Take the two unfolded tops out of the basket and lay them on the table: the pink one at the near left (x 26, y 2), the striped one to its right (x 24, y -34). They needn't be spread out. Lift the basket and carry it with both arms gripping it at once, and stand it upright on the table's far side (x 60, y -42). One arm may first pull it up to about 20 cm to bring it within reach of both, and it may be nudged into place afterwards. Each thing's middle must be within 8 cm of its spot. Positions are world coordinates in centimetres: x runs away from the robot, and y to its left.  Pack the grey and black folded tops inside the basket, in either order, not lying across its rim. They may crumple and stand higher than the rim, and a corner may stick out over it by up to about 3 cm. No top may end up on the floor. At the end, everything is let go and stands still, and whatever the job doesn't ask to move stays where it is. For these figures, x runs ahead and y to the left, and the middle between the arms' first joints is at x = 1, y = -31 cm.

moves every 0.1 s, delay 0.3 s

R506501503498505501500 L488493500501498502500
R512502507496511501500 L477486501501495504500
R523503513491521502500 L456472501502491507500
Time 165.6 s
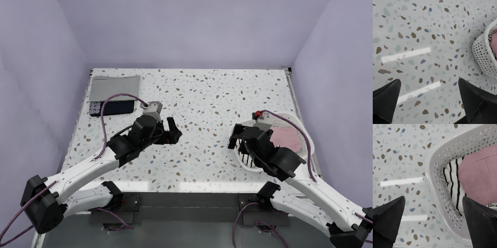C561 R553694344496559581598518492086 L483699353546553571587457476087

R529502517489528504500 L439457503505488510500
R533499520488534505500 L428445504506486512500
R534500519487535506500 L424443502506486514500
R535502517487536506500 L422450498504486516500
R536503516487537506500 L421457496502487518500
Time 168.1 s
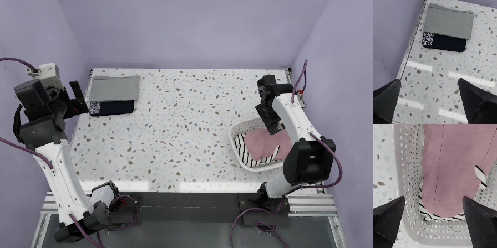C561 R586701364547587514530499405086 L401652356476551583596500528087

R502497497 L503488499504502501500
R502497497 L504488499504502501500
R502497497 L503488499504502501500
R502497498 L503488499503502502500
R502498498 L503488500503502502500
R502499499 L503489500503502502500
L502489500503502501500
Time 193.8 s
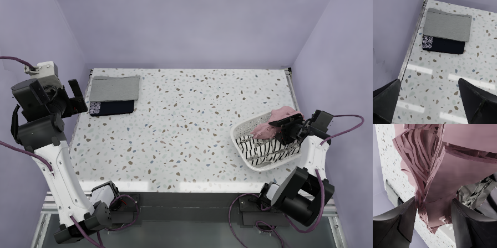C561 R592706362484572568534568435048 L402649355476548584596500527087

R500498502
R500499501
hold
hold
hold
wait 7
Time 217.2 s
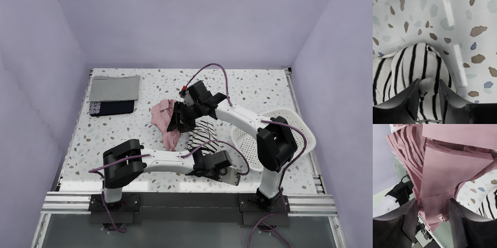C561 R484701358426568501567573511043 L523732328539589524474535410027

R491485508502502501490 L480523508501496507500
R494487507502503501490 L481523508501496507500
R495489506502503501490 L480523508501496507500
R496489506502502501490 L480523508501496507500
R496489506503502501490 L480523508501496507500
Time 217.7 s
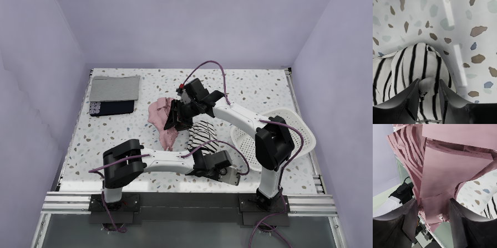C561 R481699359427568502568573511043 L523732328539589524474535410027

R496489506503502502490 L480523508501496507500
R495488507503502502490 L480523508501496507500
R495488507503502502490 L480523508501496507500
R495488507503502502490 L480523508501496507500
R495488507503502502490 L480523508501496507500
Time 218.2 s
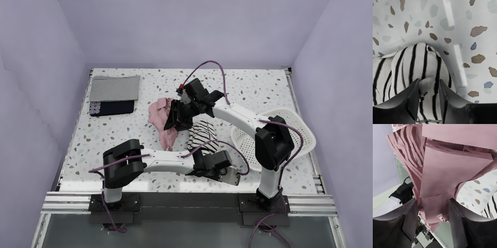C561 R481699359427568501568572511043 L523732328539589524474535410027

R495488507503502502490 L480523508501496507500
R496490506503502502490 L480523508501496507500
R497493504 L480523507501496507500
R499497502 L480523508501496507500
R499497501 L480523508501496507500
R499497501 L480523508501496507500
R499497501 L480523508501496507500
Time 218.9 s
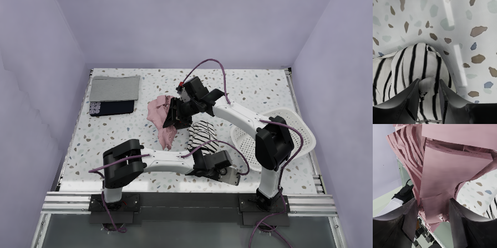C561 R480697360427568504568573511043 L523732328539589524474535410027

R499497501 L480523508501496507500
R499497501 L480523508501496507500
R499497501 L480523508501496507500
R499497501 L480523508501496507500
R499497501 L480523508501496507500
R499497501 L480523507501496507500
R499497501 L480523507501496507500
R499497501 L480523508501496507500
R500497501 L480523508501496507500
R500498500 L480523508501496507500
L480523508501496507500
L480523507501496507500
L480523508501496507500
L480523508501496507500
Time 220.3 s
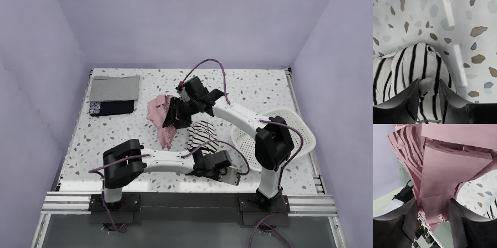C561 R480697360426567504567573511043 L523732328539589524474536410027

L478512504500498507500
L477501501498500508500
L473479495495503508500
L470457488492506509500
L462441477489508508505
L461431469489511504505
R488500497500501500490 L449443459488512503515
R475501495500503500490 L438460451487512505512
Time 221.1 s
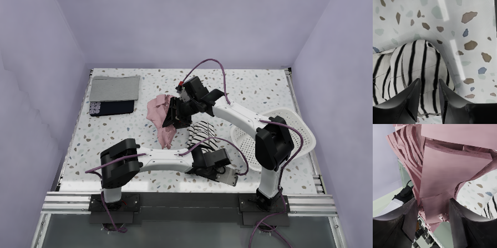C561 R480697360426567505567573511043 L518725325534593516467528410027

R451503491500506501490 L431476445487512507519
R432506490500508502490 L426489441487513509512
R419510494500511502490 L426494442487512509519
R415516497500513502490 L430494445487512508512
R421522500499515500490 L441496455489509507513
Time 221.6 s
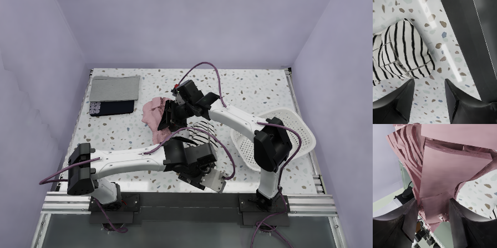C561 R470696355426567506567573511043 L501705309536593498454516413052

R426524502500516500490 L450499463491507507506
R436530504500516499490 L465505478494502507500
R444536504501515497490 L476508488496500507500
R459544504501513495490 L485510496498498506500
R470550505501511494490 L488509498498498505500
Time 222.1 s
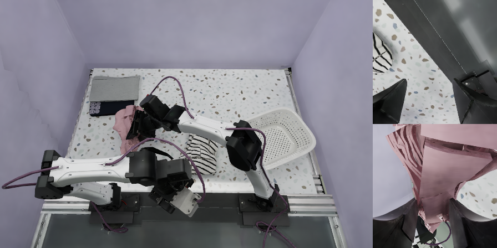C561 R438704347427567513567574503043 L483700293532593483441505419069

R483554505500510492490 L490509498499498504500
R488553506501509493490 L490509498499498504500
R489549507502507494490 L491509499499498504500
R489545505502506494490 L491509499499498504500
R491533506502505496490 L491509499499498504500
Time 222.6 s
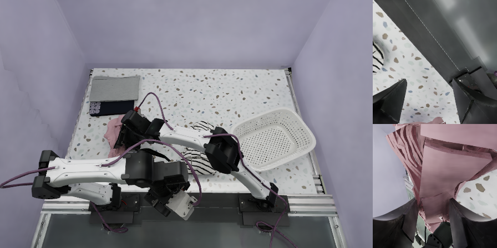C561 R429719345433572518573568497043 L482700292530593482441503419069

R493522506502504498490 L491509499499498504500
R499522505501503496490 L491509499499498504500
R501522505501502496490 L491509499499498504500
R501522505501502496490 L492508499499498503500
R501522505501502496490 L495504500
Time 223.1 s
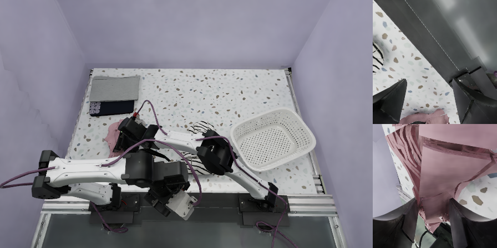C561 R426725345435573522574567495043 L481700292530594482441503419069

R501522505501502496490 L498501500
R501522505501502496490
R501522505501502496490
R502521505500502496490
R504520503500502495490
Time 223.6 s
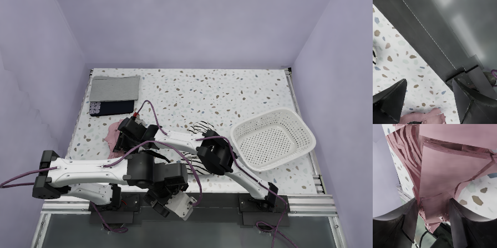C561 R426725345435573522574568495043 L479702292527594481442500418069

R507519502499501494490
R509518501499501494490
R509517500499501494490
R509517500498501494490
R509517499498500494490
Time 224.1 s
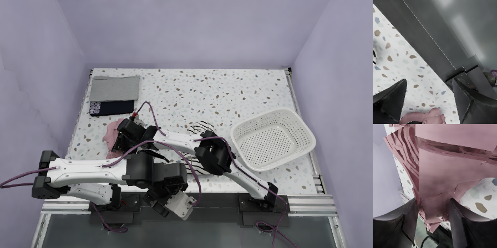C561 R424726346434571524572569496042 L479702292528594481442501418069

R509516499498500494490
R509516499498500494490
R509516499498500494490
R509516499498500494490
R509516499498500494490
R509515499498500494490
R509514499498500494490
R509513499498500494490
R508511499499500495490
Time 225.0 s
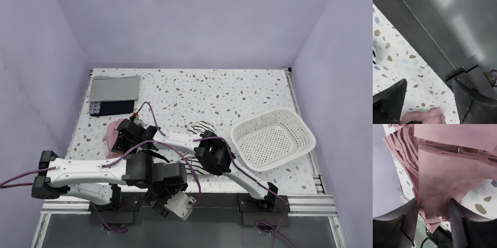C561 R424727346434571524573569495042 L479702292527594481442500418069

R508510499499500496490
R508510500499500496490
R508510500499500496490
R507510500499500496490
R508510500499500496490
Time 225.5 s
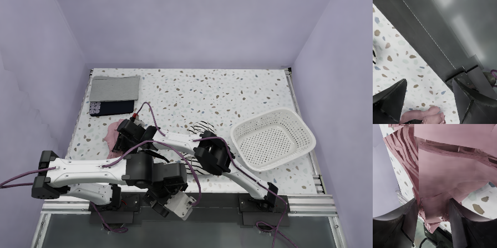C561 R424728346435572524573568495042 L479702292527594481442500418069

R508510500499500496490
R508510499499500496490
R508510500499500496490
R507510500499500496490
R507510499499500496531
R507510500499500496531
R508510500499500496529
R513517498499500493500
R514519498498500492500
R514519498498500492500
R514519498498500492500
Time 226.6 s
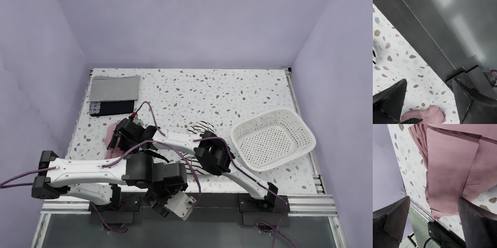C561 R423726347433570525571570495071 L479702292528594481442501418069

R522507495498500492500
R530495492498500492500
R540476488499500493500
R547457486499500494500
R552441488500501496500
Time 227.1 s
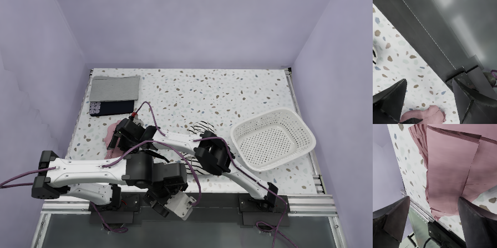C561 R424726346434571524572569495071 L479702292528594481442501418069

R552424493
R560421504504504503500
R569427514505507503500
R579442525505511500500
R584455529505513498500
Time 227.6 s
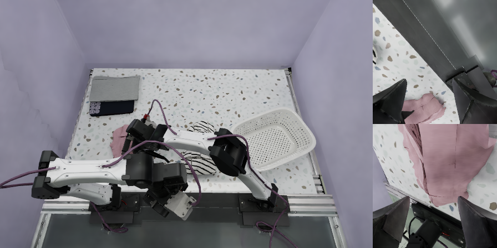C561 R445717339445581521581558491072 L479702292528594481442501418069

R586464528505513496500
R587467526505513496500
R587467524506512496500 L506499505499494500500
R587468523506512495500 L513498509497488499500
R588471519506513495500 L525495517494478498500
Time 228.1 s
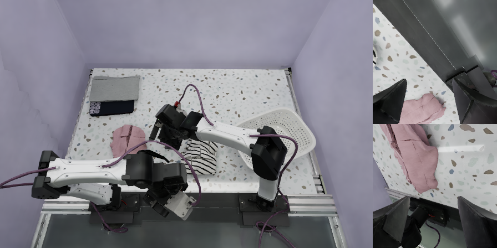C561 R478705348457584531583551479072 L479702292528594481442501418069

R589475516505513494500 L536492524492470497500
R592480510504514494500 L545487527491464495500
R593481507504514493500 L550484528491461493500
R593484501504515493500 L549483527490460493500
R592486497505515493500 L549483527490459493500
